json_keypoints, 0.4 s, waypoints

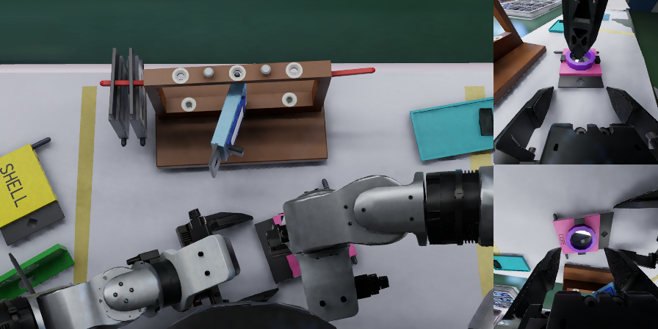R 189 -59 57, 8 -2 -100, -20 98 -3, 63. L 168 -1 14, 30 -84 -46, -94 -34 1, 82. Camera 87 5 847, 22 1 -98, 0 -100 -1
{"right": {"points": [179.6, -57.1, 176.4, 197.4, -99.5, 58.1, 180.6, -18.7, 55.5]}, "left": {"points": [132.1, 99.0, 69.4, 119.8, -18.5, 14.2, 215.5, 15.8, 13.7]}}

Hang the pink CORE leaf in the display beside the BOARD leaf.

{"right": {"points": [179.0, -54.2, 182.6, 180.1, -98.3, 63.4, 192.0, -15.8, 62.2]}, "left": {"points": [92.8, 138.0, 87.2, 86.6, 19.1, 34.0, 181.0, 58.1, 33.8]}}
